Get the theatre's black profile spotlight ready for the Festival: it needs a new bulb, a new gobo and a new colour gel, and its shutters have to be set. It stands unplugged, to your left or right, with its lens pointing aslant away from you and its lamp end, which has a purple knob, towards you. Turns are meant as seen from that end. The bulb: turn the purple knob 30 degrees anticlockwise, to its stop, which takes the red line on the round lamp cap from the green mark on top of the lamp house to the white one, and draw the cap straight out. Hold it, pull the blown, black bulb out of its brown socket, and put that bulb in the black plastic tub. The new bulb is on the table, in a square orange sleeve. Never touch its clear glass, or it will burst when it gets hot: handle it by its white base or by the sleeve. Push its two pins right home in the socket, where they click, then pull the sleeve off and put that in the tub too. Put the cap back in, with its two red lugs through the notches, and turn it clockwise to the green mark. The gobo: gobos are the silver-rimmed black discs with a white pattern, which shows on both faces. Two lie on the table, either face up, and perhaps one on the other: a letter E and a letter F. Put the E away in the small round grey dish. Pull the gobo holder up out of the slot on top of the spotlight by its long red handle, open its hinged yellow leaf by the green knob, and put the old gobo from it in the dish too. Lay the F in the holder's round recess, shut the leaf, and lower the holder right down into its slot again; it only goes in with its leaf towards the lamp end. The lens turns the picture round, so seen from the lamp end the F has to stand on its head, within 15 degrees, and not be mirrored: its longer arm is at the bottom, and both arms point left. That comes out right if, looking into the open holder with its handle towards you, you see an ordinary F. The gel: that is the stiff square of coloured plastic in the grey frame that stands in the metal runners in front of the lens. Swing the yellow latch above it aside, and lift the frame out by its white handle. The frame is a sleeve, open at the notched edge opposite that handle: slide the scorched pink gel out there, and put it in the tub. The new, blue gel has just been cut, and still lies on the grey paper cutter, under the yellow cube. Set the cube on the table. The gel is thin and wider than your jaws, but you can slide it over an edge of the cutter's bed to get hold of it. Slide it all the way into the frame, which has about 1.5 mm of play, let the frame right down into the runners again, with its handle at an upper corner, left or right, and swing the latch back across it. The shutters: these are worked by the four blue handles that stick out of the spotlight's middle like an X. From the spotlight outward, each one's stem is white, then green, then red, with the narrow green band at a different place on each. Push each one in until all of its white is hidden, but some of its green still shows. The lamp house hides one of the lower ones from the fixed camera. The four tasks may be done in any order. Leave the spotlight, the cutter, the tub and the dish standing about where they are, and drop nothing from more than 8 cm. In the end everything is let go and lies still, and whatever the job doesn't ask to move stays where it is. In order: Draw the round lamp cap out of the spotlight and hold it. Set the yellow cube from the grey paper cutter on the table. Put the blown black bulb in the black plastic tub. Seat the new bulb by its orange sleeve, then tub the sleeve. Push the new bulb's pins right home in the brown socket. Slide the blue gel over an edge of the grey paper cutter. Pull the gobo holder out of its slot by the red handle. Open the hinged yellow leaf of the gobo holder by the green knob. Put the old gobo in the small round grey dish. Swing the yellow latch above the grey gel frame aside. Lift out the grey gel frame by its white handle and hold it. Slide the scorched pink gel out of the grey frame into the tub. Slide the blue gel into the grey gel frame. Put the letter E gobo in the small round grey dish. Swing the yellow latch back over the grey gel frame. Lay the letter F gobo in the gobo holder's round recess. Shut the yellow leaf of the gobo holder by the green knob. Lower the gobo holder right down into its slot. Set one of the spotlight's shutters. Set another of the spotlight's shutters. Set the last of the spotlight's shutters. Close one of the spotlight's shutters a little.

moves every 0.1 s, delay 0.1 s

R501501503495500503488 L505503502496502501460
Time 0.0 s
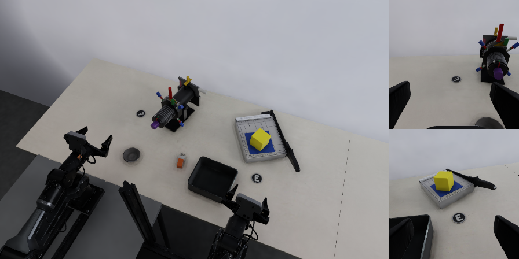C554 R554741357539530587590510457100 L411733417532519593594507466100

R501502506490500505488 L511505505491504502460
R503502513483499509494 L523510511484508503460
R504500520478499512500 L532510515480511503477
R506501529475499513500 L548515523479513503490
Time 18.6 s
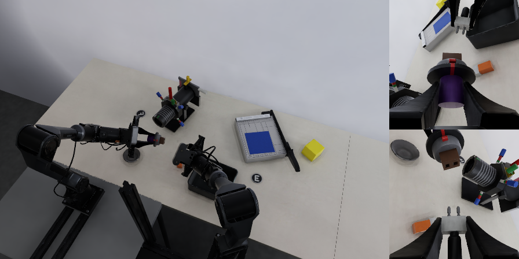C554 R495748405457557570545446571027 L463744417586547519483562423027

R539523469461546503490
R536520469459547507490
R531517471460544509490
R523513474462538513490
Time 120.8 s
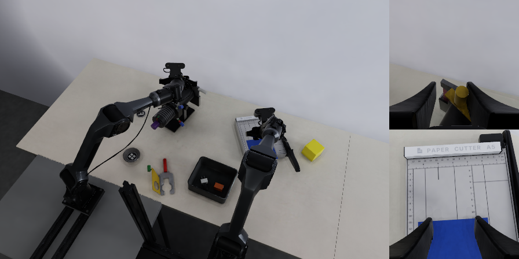C554 R577765436494589546599501511051 L489738497509550586599500489036

L508496495500502499500
L510495492
L510490490500503499500
L510483488
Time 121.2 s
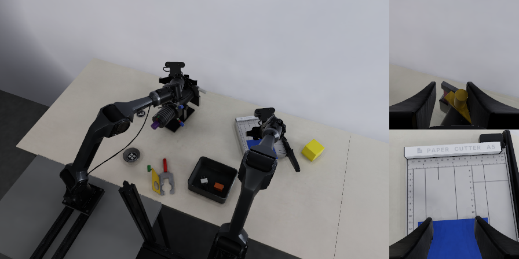C554 R577765436494589546599501511051 L489736497509550586599500490036

L510477483500503498500
L512474478499503496500
L527478469494504484500
L543486460489505473500
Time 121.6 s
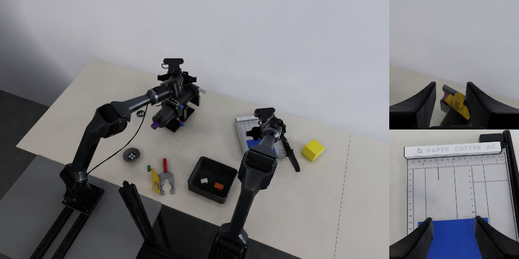C554 R577765436494589546599501511051 L488728494509550586600497491036

L556497454482505463500
L565503452479505456500
L565508454475502454500
L564510456473500453500
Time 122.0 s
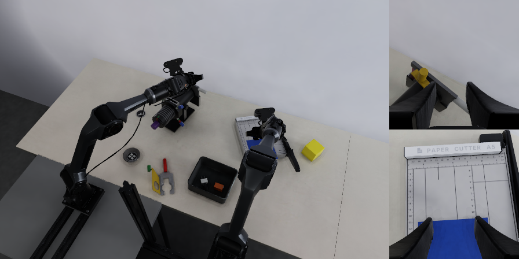C554 R577765436494589546599501511051 L501725482529557577591460495036

L559515462471497454500
L555518467470495456500
L541531484470490461500
L527545498470487467500
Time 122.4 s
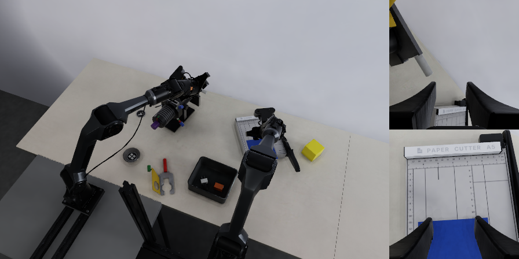C554 R577765436494589546599501511051 L516728473552558562561424520036

L512549510477487478500
L499545519483489486500
L499528513491494493500
L503514505497498495500
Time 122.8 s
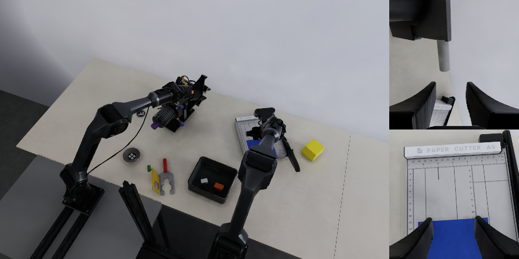C554 R577765436494589546599501511050 L517741476556561556539421547036

L508505498500500497500
L510503495501501497500
L510504494500502497500
L510504494501502498500
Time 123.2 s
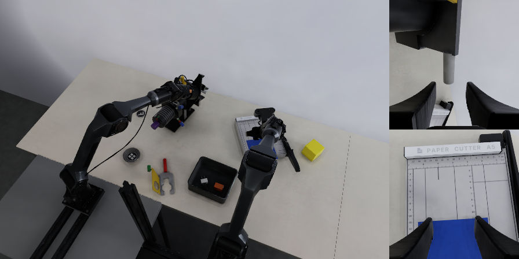C554 R577765436494589546599501511050 L516743479556561557536421550036

L509504494
L507505495
L504504497
L500503500
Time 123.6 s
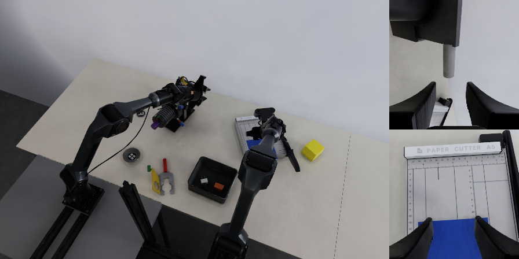C554 R577765436494589546599501511050 L518743477558559556535420549036

L499501501
hold
hold
hold
